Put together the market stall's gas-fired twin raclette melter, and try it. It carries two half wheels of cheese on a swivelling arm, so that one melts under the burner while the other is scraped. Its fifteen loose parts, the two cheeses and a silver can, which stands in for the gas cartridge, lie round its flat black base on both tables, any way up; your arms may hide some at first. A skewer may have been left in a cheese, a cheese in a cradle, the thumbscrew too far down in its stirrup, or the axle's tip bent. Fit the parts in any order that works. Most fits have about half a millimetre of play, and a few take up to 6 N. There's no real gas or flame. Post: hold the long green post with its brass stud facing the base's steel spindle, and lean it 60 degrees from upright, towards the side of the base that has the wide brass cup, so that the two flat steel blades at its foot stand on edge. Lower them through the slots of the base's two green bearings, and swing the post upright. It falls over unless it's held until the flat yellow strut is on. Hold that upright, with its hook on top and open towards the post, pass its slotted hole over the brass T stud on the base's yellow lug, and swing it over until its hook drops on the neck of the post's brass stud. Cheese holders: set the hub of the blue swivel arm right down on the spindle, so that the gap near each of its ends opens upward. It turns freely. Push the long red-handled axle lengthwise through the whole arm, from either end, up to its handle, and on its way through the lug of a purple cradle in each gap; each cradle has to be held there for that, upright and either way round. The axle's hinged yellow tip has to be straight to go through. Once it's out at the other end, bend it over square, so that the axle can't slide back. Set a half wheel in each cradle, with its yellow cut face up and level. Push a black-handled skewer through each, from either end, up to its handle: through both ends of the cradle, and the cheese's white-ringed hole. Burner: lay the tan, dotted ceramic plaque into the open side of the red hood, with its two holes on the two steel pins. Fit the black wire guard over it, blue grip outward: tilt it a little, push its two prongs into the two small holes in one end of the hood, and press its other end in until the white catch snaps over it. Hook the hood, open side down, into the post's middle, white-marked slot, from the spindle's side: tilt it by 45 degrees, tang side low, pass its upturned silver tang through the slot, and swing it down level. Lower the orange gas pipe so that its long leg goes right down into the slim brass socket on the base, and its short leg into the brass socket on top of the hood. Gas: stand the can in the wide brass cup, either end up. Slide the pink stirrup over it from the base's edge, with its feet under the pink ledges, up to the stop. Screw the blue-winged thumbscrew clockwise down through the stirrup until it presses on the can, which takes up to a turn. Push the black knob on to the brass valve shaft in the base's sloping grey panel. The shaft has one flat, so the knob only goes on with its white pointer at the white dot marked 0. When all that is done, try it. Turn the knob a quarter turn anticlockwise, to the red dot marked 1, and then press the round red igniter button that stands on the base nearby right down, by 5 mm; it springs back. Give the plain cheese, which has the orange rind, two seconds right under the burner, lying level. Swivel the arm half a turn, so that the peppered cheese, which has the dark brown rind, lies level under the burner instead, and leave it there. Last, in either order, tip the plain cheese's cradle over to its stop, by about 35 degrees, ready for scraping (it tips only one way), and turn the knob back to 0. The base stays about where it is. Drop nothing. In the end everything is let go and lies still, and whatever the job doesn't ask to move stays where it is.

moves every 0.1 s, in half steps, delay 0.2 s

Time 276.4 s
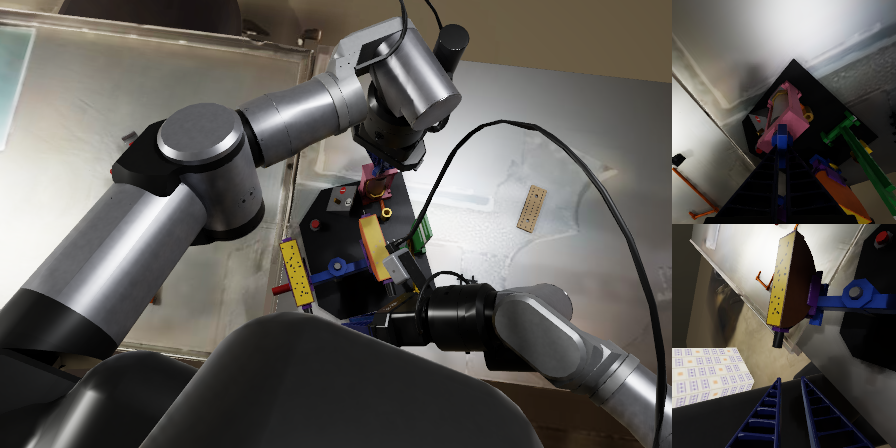C576 R502705261420560506556572540022e596632214 L517705327499600500584501446009e468621293

L500500500500480500491
L499500498500490500492
hold
hold
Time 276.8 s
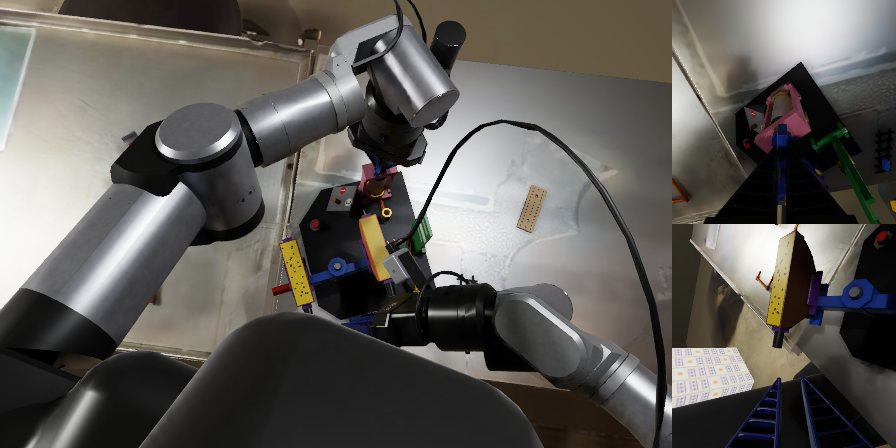C576 R502705261420560506556572540022e596632214 L517705328499600500593501463009e468621293

hold
hold
L500500500500500500518
L500500500500500500518
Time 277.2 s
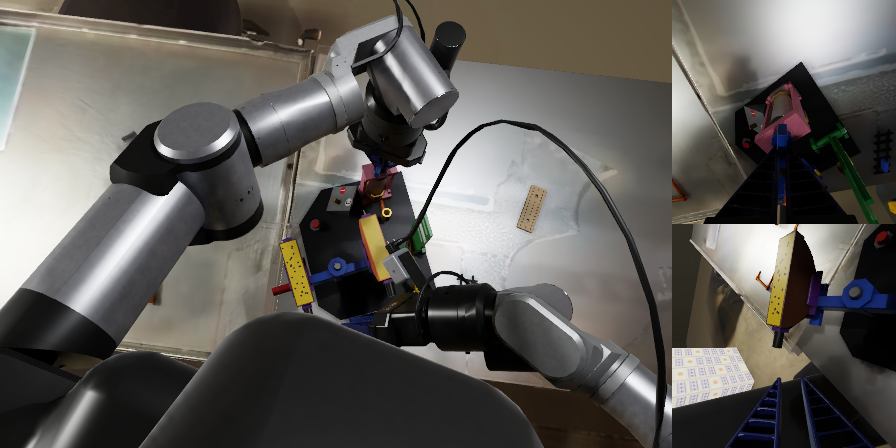C576 R502705261420560506556572540022e596632214 L517705327499600500593501464009e467621293

L500500500500500500514
hold
hold
hold
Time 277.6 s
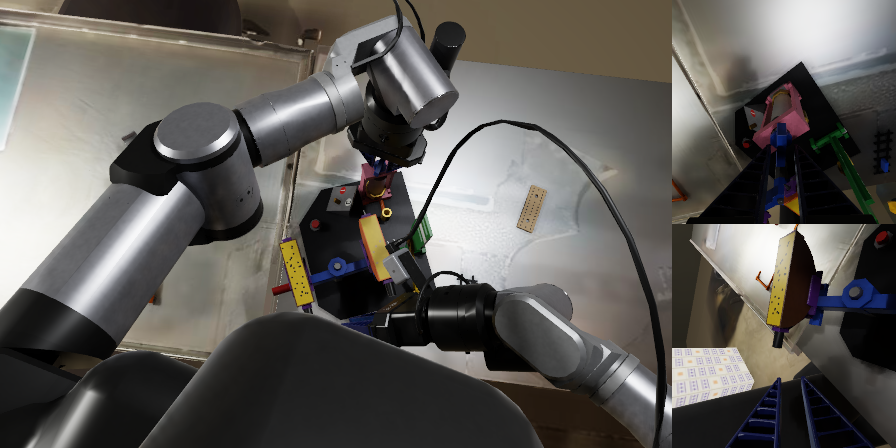C576 R502705261420560506556572540022e596632214 L517705327499600500593501464026e467621293

hold
L500488500
L500474500
L499458496499496498500
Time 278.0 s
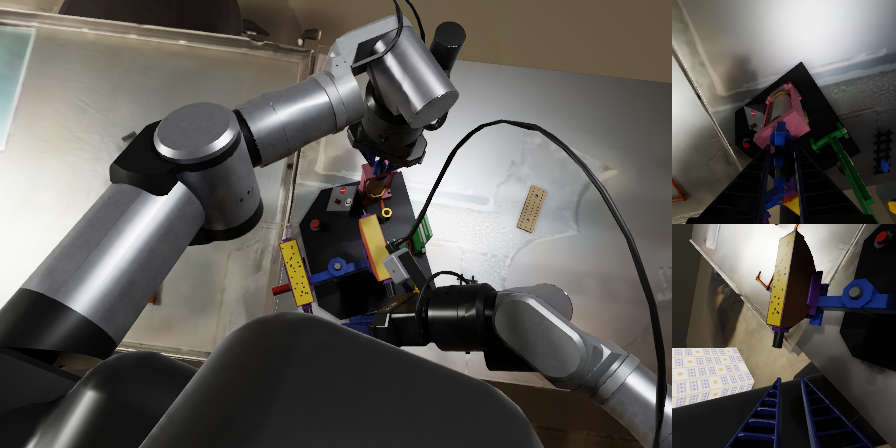C576 R502705261420560506556572540022e596632214 L517705327499600500593501464026e467621294

L497448492499494496500
L482470479497480492500
L469492464494464489500
L459506455491454486500
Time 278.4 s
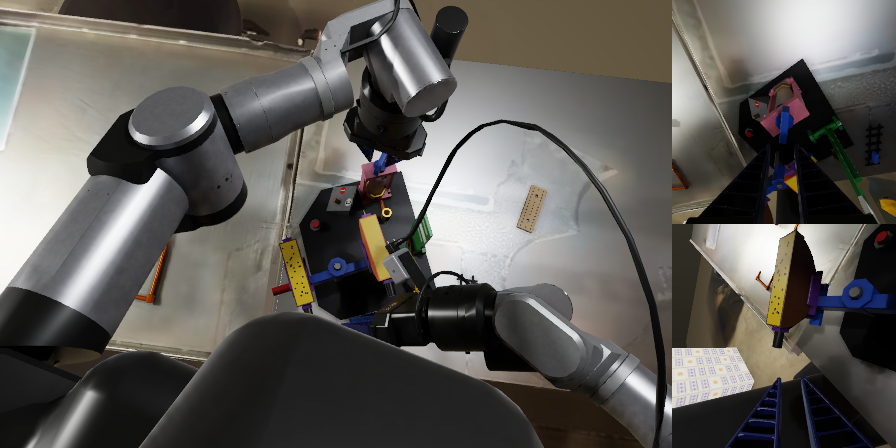C576 R502705261420560506556572540022e596632214 L516697327500600500594500467026e462619297

L463506454490448482500
L465510461490446482500
L470512468488446485500
L476516474488446485500
